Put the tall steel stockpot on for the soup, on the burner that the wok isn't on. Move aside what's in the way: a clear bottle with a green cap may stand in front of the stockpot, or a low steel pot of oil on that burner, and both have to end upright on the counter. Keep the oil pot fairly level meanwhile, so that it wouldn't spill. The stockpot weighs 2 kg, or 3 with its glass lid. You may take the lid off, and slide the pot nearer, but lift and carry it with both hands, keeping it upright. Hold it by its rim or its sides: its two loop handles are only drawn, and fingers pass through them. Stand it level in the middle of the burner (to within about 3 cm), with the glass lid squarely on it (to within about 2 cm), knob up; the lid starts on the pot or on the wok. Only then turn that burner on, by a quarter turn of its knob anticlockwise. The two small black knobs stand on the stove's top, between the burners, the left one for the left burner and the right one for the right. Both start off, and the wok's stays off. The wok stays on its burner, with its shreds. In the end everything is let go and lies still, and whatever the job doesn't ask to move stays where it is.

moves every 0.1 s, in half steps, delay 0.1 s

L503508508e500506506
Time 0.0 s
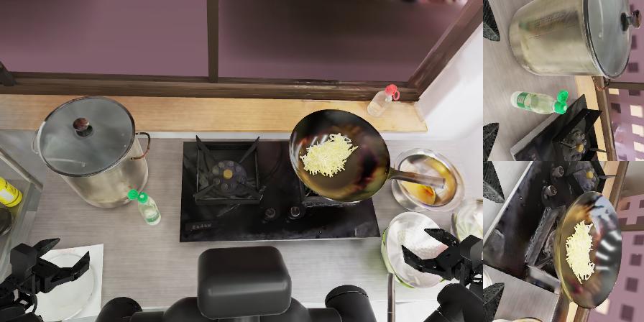C562 R646751325459558570586499552094e606735232 L401756317531559575593497464095e427722199

L508532527502502498500e499520520
L522562555504504496500e499538538
L542586579506506494500e498550556
L569600595504512496500e499554570
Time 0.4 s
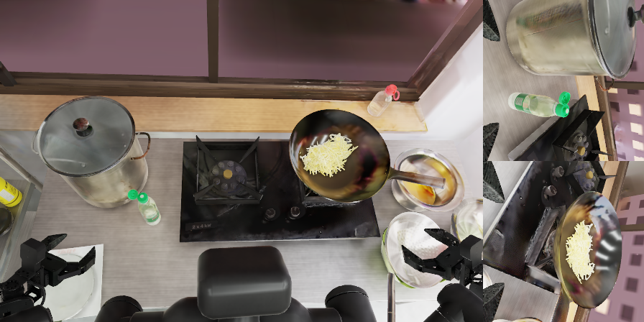C562 R646751325459558570586499552094e606735232 L404765324532558575593497463095e427727204

L591606600502518498500e498554578
L605596599502522500500e500548578
L606584584502522504500e501538572
L591562564502520504500e502528556
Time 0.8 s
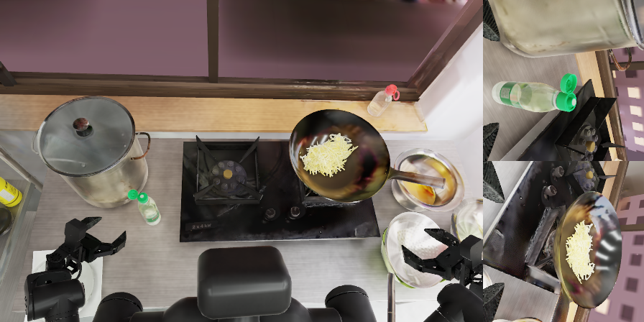C562 R646751325459558570586499552094e606735232 L423787345542557571587499450095e427737219

L561540538500514502500e501516536
L523516516e499506516
L504502506
hold
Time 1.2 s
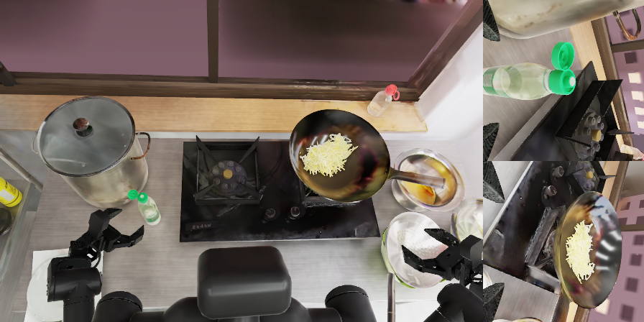C562 R646751325459558570586499552094e606735232 L431792350545557568583500445095e427740225

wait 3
L507508508
L511516515
L514516521
L514516521
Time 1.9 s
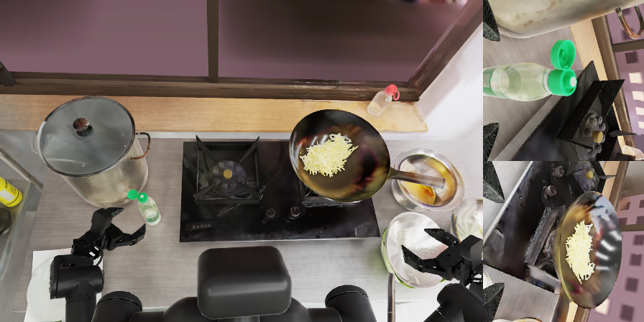C562 R646751325459558570586499552094e606735232 L432795352545558568583500445095e427741227

L516514521
L515514519e493502515
L513512519e491500513
L507508510
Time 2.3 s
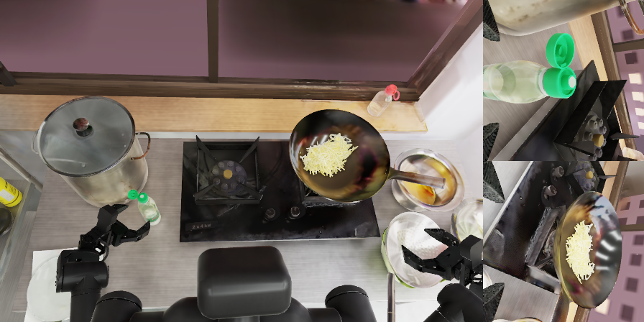C562 R646751325459558570586499552094e606735232 L435798356545558568584500445095e427742230

L509508509
L509510511
L509508513
L509508513
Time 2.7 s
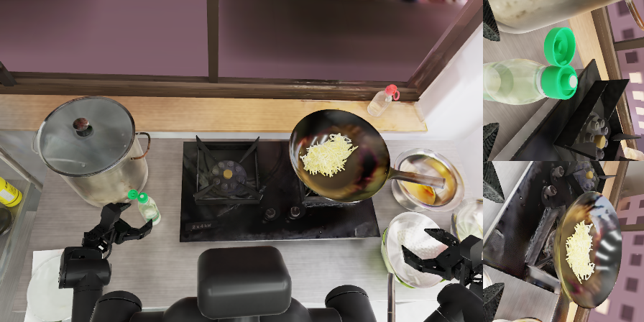C562 R646751325459558570586499552094e606735232 L436799358545558568583500445095e426742232

L509508511
L509506509
L507506508e492498505
L507506508e490498505
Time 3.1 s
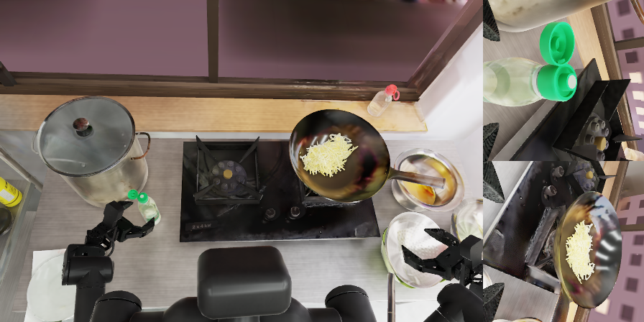C562 R646751325459558570586499552094e606735232 L438801360545557568584500445095e426743234

L504506506
L505504508
L505504508
L505504508
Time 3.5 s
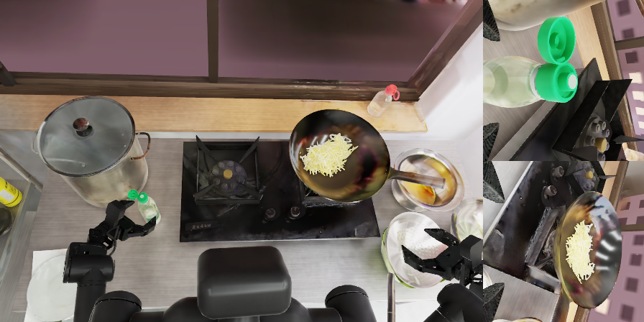C562 R646751325459558570586499552094e606735232 L438802361545558568583500445095e426743235

L505504508
L505504508
L506504506
L506504506
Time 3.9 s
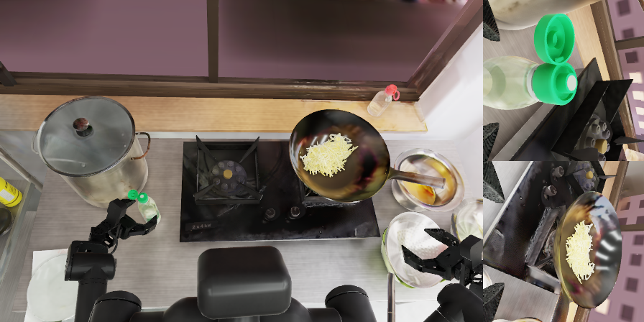C562 R646751325459558570586499552094e606735232 L439803363545558568583500445095e426743237

L507504508
L505504508
L504502504
hold
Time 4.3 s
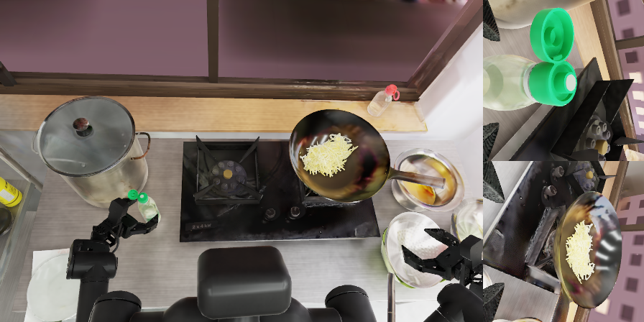C562 R646751325459558570586499552094e606735232 L439804364545558568583500445095e426743238

hold
hold
L502500500500500500460
L500500500500500500460
L500500500500500500460
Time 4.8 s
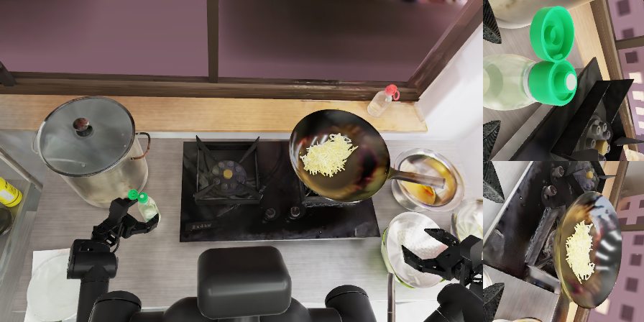C562 R646751325459558570586499552094e606735232 L440804364545558568583500445075e426743238

L500500500500500500460
L500500500500500500460
L500500500500500500460
L500500500500500500460
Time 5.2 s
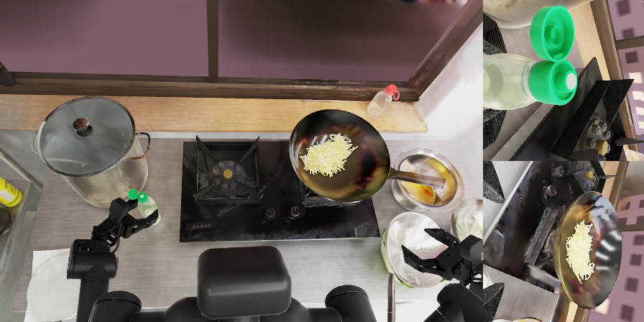C562 R646751325459558570586499552094e606735232 L440804364545558568583500445060e426743236

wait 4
L506470473
L514442447
L515426435
L515426433
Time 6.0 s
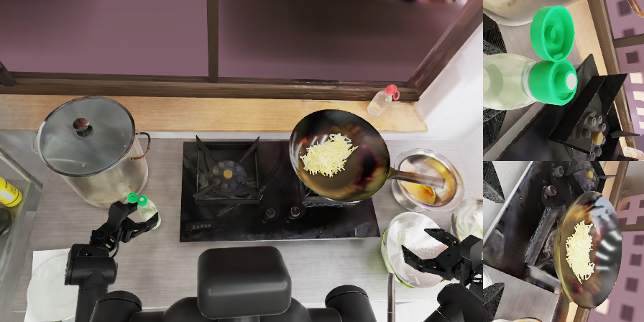C562 R646751325459558570586499552094e606735232 L442795355545558568583500445060e426741230

L509454459
L503482488
hold
L500496500
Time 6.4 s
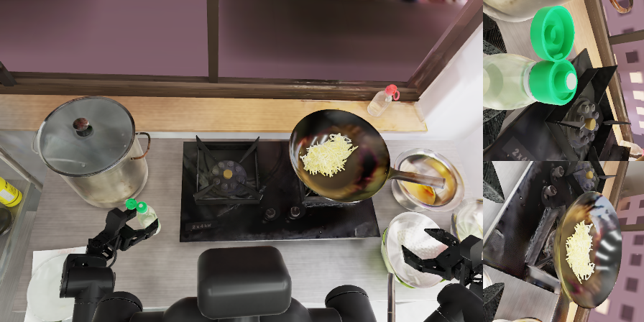C562 R646751325459558570586499552094e606735232 L443790350545558568583500445060e427739222

L500496500
L498496502
L500496502
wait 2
L503504490e503496490
L509516461502504500490e508488467
L518536422500508500490e512474439
L526550386496512500490e514460419
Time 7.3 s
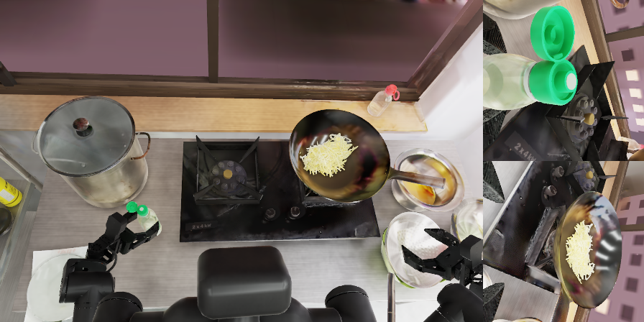C562 R646751325459558570586499552094e606735232 L446791344548556568581501442060e428736216

L530552361494514500490e515446409
L529544353496514500490e518438410
L528534360496514500490e516436421
L521524382494510500490e511444437
